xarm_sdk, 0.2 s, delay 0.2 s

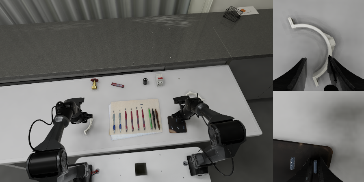R 241 -262 16, 0 0 -100, 11 -99 0, 4. L 261 294 87, 27 1 -96, 2 -100 0, 29. Camera -109 9 942, 52 -2 -85, -8 -100 -2
right.set_servo_cartesian([240.8, -262.4, 16.0, -179.7, -0.1, 6.1])
right.set_gripper_position(32)
left.set_servo_cartesian([261.2, 294.5, 87.3, -180.0, -15.6, 1.1])
left.set_gripper_position(247)

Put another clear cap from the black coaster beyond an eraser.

right.set_servo_cartesian([239.4, -258.9, 45.0, -180.3, 0.4, 10.0])
right.set_gripper_position(0)
left.set_servo_cartesian([261.0, 294.5, 87.3, -179.9, -15.5, 1.1])
left.set_gripper_position(259)
